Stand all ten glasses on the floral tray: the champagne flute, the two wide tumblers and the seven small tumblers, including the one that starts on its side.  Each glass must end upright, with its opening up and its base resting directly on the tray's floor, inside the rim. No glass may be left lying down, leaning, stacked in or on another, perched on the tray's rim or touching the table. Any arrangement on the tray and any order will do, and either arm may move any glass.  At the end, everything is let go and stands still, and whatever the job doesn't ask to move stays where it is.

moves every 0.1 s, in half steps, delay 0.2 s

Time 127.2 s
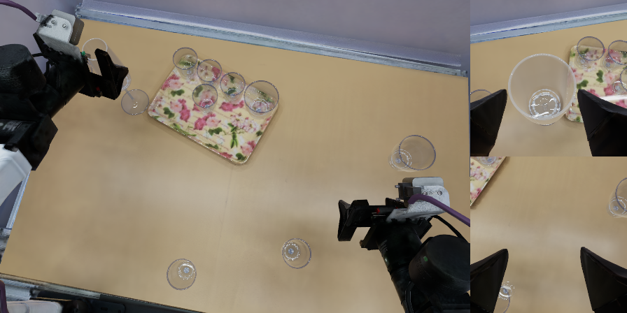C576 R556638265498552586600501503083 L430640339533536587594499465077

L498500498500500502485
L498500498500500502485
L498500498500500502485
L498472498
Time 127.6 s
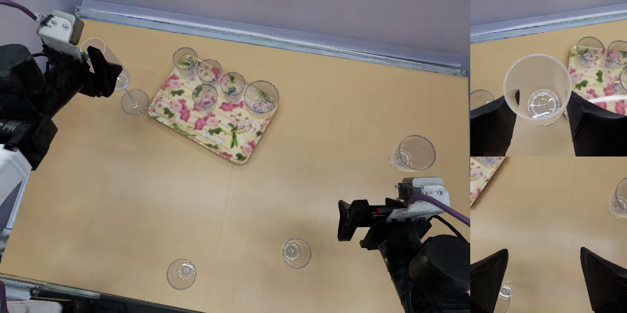C576 R556638265498552586600501503083 L430640339533536587594499465054

L498442498
L497398494
L494362491
L497344472504502499490
L498344454500506500490
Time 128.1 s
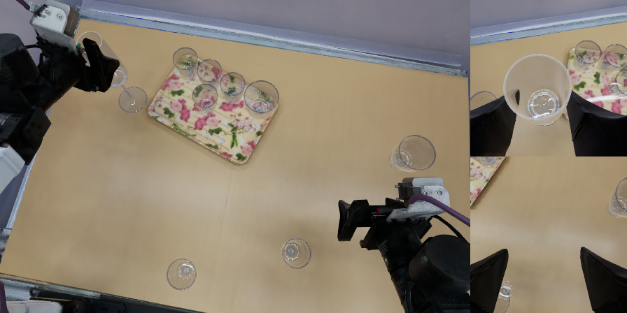C576 R556638265498552586600501503083 L430633340533537587594499465054

L523382435498508500490
L549412424498510500490
L568438418498510500490
L561458434498508500490
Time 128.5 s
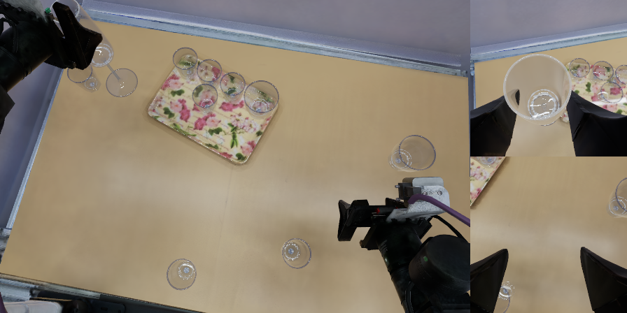C576 R556638265498552586600501503083 L431613338534536587593499464054

L559464443500506500490
L553462448504502499490
L563458444506500499490
L554456450508500497490
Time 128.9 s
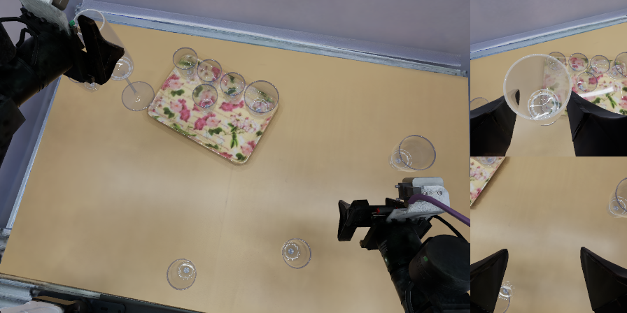C576 R556638265498552586600501503083 L443611330540539583590499457054

L558460449508502497490
L554472451506500497490
L560480450504500497490
L549484456
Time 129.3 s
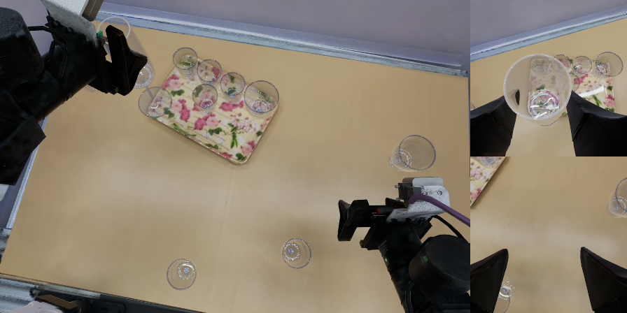C576 R556638265498552586600501503083 L454608325543538582589500454054

L553484454
L551484456504498497490
L562484452504498497490
L551482458
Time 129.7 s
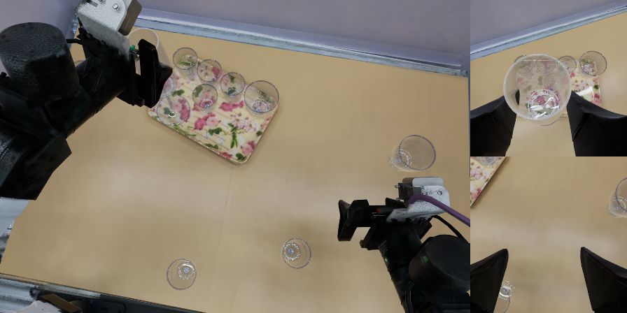C576 R556638265498552586600501503083 L465608320545538581587500451054

L552484460503500495490
L549486467503498495490
L555488470503498495490
L554490472503498495490
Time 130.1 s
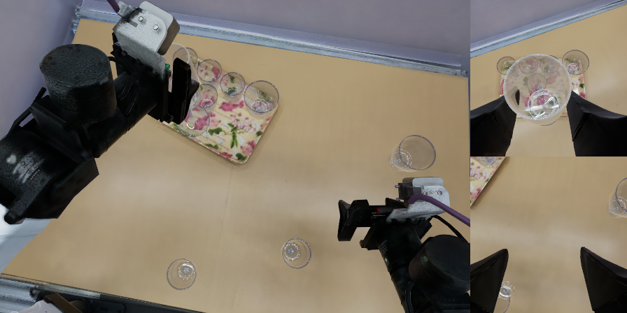C576 R556638265498552586600501503083 L476608313548538579586501448054

L545500492503498495490
L531506513503494495490
L521506527505494495490
L519500527507494495490
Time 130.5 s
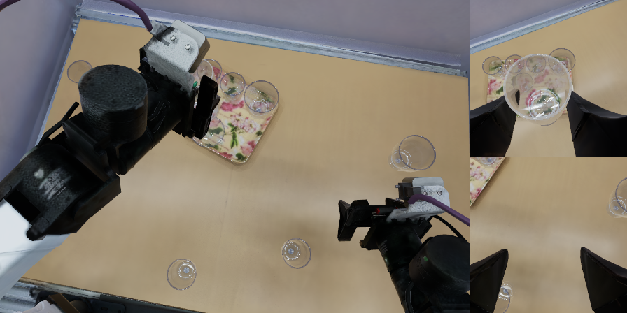C576 R556638265498552586600501503083 L484610308549540577584501446054

L518490521509496492490
L517482517510496490490
L519482515510498490490
L519486515509498492490
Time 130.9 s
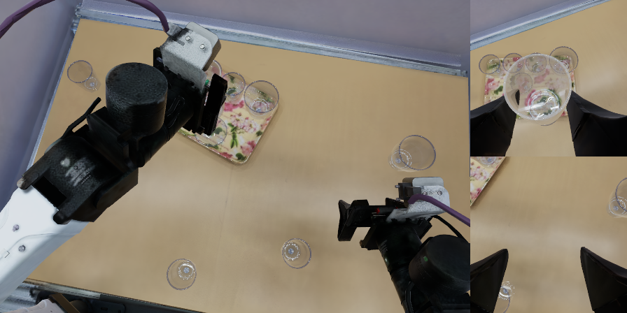C576 R556638265498552586600501503083 L486615311547541578585501447054

L521492514507498493490
L517494513505498495490
L512488510507498493490
L509480506507498493490
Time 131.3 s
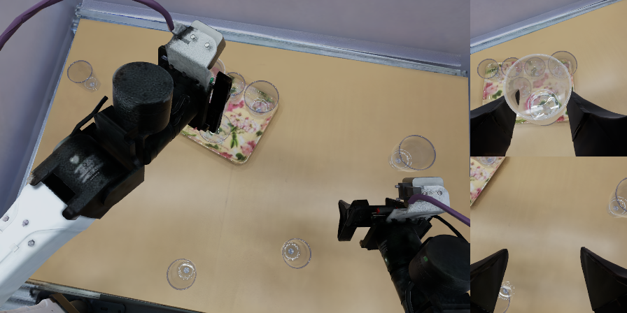C576 R556638265498552586600501503083 L488616312548540578585501447054

L507472505509498492490
L507474505507498493490
L505476505507498493490
L505476505507498493490
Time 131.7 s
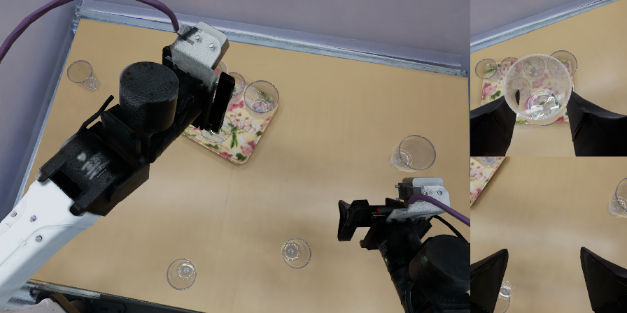C576 R556638265498552586600501503083 L489617313548540578585501447054

L505476503507498493490
L505480503505498495490
L502484500
L500488500
L498494500
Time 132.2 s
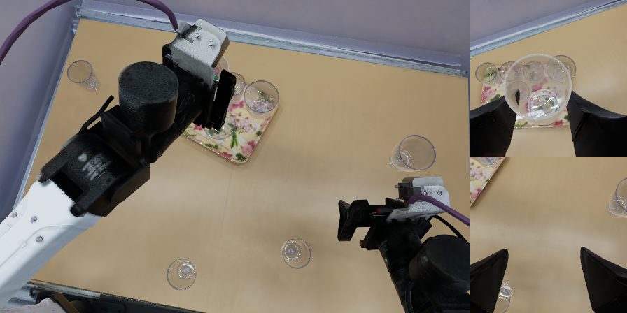C576 R556638265498552586600501503083 L490615314548538579585501448054

L498496500
hold
hold
hold
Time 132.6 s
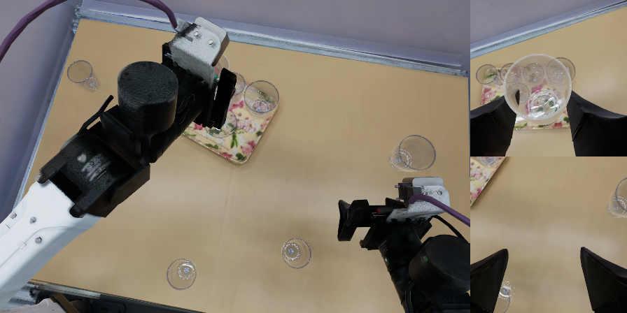C576 R556638265498552586600501503083 L490614314548537580585500448054

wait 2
L500530502
L503560504
L503566504
L508586511
L514580520
L519578527
L523584536
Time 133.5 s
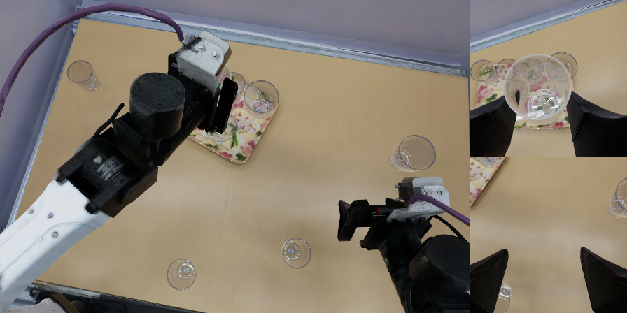C576 R556638265498552586600501503083 L491621314548537579585500448054

L523580538
L521564537
L518546531
L513520524
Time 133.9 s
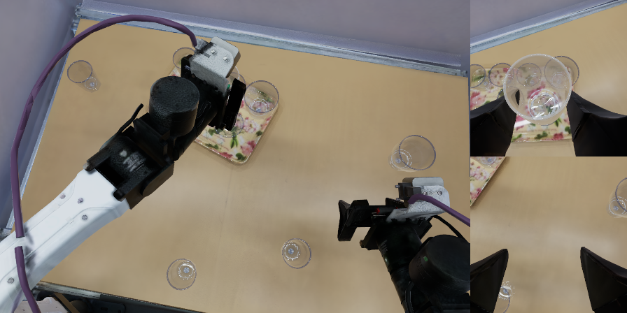C576 R556638265498552586600501503083 L494630319548536580585500448054

L510510521
L505512517
L505522515
L503532514
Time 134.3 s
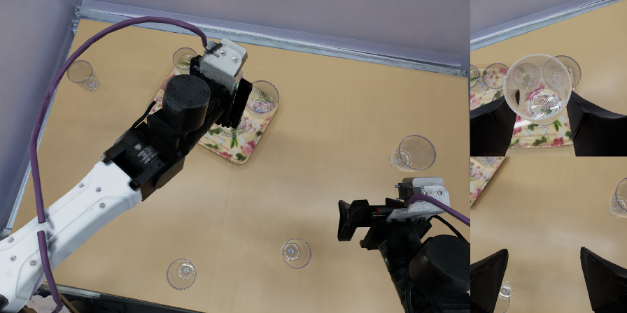C576 R556638265498552586600501503083 L496634321548537580585501448054

L503538514
L500538512
L498536511
L495534507
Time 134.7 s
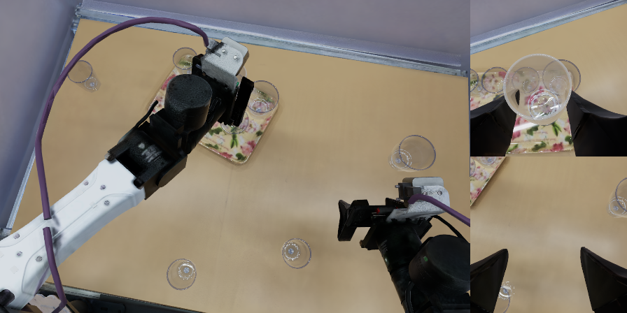C576 R556638265498552586600501503083 L498634322549535580585500448054

L495532505
L495532505
L494534503
L494534503
